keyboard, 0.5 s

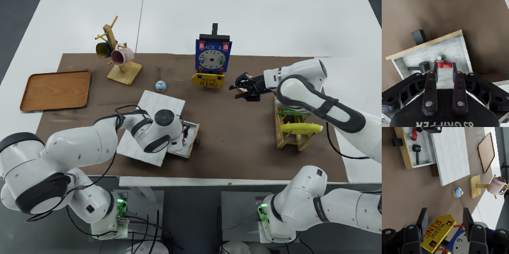R 182 842 583, -74 65 17, -56 -74 37, 48. L -56 1070 446, 12 98 13, -59 18 -78, 28. Camera 1145, 0 90 44, 100 0 0

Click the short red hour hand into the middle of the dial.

R> x1 L> a1 f1
